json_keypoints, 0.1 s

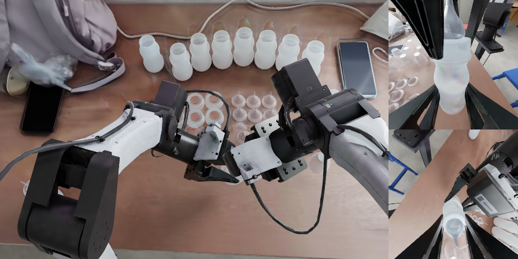R 245 -14 166, -2 54 -84, 83 48 28, 37. L 254 16 101, -19 -86 -47, -98 22 0, 45. Camera 3 9 839, 41 12 -91, 7 -99 -10
{"right": {"points": [247.5, -78.8, 267.1, 220.9, -28.3, 157.7, 268.5, -0.7, 173.9]}, "left": {"points": [276.6, 119.2, 157.0, 222.2, 22.6, 100.7, 285.6, 8.6, 100.9]}}

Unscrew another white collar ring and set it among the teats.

{"right": {"points": [251.8, -84.6, 280.8, 239.1, -22.9, 178.2, 255.3, -12.8, 184.2]}, "left": {"points": [278.1, 119.5, 156.9, 246.0, 17.5, 101.6, 265.5, 13.1, 102.1]}}
